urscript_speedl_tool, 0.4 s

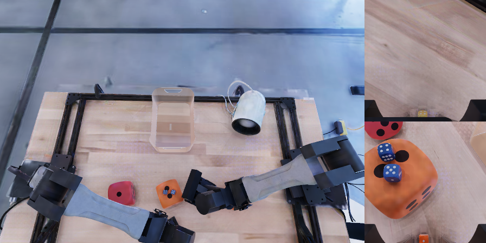R 59 869 91, -61 75 24, 36 -1 93, 43. L -48 869 -32, 15 95 -27, -87 0 -49, 43. Camera 884, 1 91 40, 100 -1 0

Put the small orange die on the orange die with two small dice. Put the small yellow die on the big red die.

speedl(in_tool([0.000, 0.000, 0.001, 0.01, 0.00, 0.01]), a=5) # right
rq_move(241) # right
speedl(in_tool([0.000, 0.000, 0.000, 0.00, 0.00, 0.00]), a=5) # left
rq_move(240) # left
